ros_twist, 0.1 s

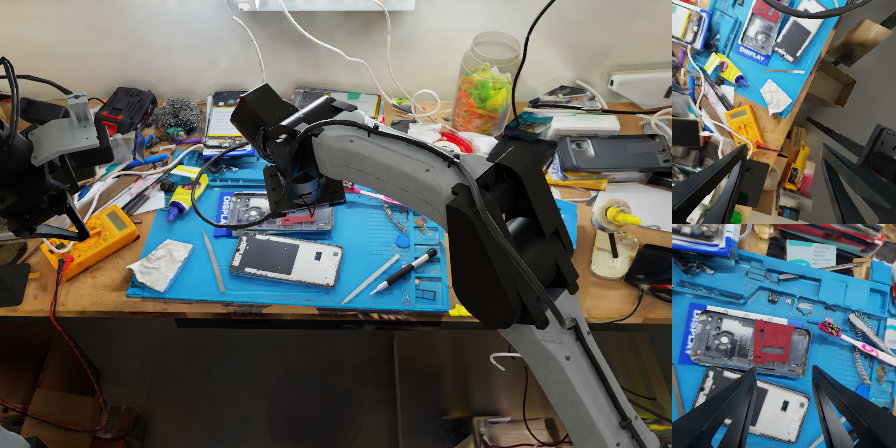R 431 40 72, 47 1 -88, 17 -98 8, 58. L 312 309 193, 13 -32 -94, -92 -40 1, 77. Camera -123 -5 703, 62 0 -78, 0 -100 -1

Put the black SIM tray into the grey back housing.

right_twist: {linear: {x: -0.067, y: -0.090, z: -0.006}, angular: {x: -0.20, y: 0.24, z: 0.62}}
right_gripper: {position: 0.054}
left_twist: {linear: {x: 0.000, y: 0.000, z: 0.000}, angular: {x: 0.00, y: 0.00, z: 0.00}}
left_gripper: {position: 0.078}
